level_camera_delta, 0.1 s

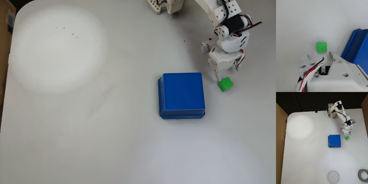R 203 564 240, 13 95 -28, -90 0 -44, 44. Camera 610, -2 94 33, 100 3 0

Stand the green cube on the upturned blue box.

R504518493502500501499
